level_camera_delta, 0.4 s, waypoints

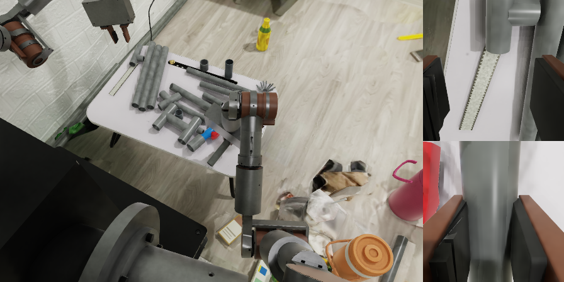R 56 768 464, 4 96 29, 79 15 -59, 16. L -320 727 855, 16 97 -18, 98 -18 -9, 37. Camera 1080, 0 86 51, 100 0 0

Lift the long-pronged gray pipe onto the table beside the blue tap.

R499505500499500499484 L498505499499499500499
